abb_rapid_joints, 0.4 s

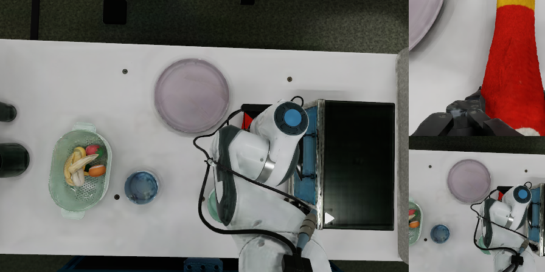R joints -11 31 -4 -120 4 147 -18, 536 -148 52, -5 -1 -100, 1 -100 1, 55. Camera 504 28 935, 4 -2 -100, 2 -100 3
MoveAbsJ [-10.7,30.9,-4.2,-120.5,4.3,147.0,-18.1], vmax, fine, tool0;
g_MoveTo 55.5;

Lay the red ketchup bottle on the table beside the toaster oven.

MoveAbsJ [-11.7,34.0,-3.1,-119.0,6.4,150.7,-18.4], vmax, fine, tool0;
g_MoveTo 16.1;
